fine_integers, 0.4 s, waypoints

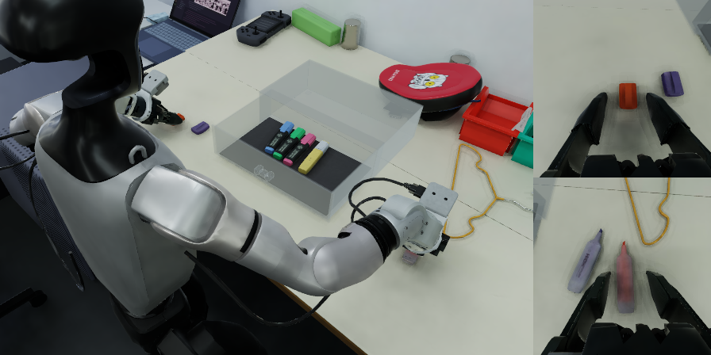R 377 -307 24, 61 9 -79, 13 -99 -1, 49. L 306 330 23, 77 -1 -63, 0 -100 1, 52. Camera -181 -432 667, 53 48 -70, 68 -74 0
37659,-30707,2441,-29168,-1803,-10079,4906,30609,33037,2307,28313,86,13379,5157

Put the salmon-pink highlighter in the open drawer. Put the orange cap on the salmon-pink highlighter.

37751,-30412,832,-29140,-1921,-9996,5000,30905,32756,854,28274,5,13407,5130
